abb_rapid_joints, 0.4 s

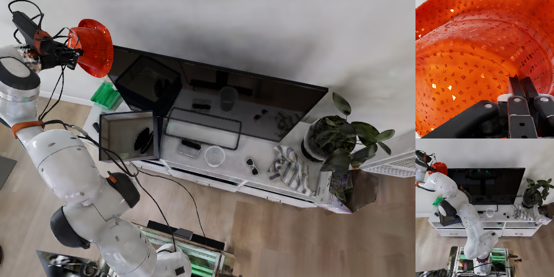R joints 35 33 23 -56 -60 105 -88, 657 491 647, 74 -20 -65, -42 -88 -20, 4. Camera 253 -111 1329, 30 8 -95, 27 -96 0
MoveAbsJ [35.2,33.4,23.2,-56.1,-60.4,104.9,-88.4], vmax, fine, tool0;
g_MoveTo 4.1;

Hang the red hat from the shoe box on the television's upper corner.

MoveAbsJ [35.1,32.6,23.1,-56.9,-60.3,105.0,-88.3], vmax, fine, tool0;
g_MoveTo 0.1;
